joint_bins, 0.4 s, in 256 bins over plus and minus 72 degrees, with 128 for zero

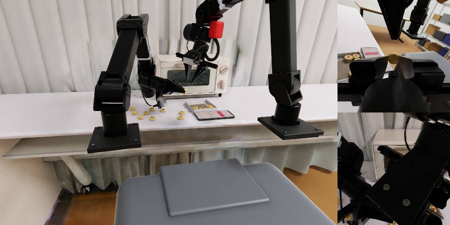R joints 29 103 77 -58 -19 -115, 277 -25 159, -9 31 -95, -58 -79 -20, 22. L joints -17 145 94 -92 69 -50, 276 1 113, -52 -84 -17, -84 46 29, 25. Camera -470 174 352, 91 -14 -40, -15 -99 0

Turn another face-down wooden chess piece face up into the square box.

113 103 84 184 101 184 120 132 118 122 136 131 70 44
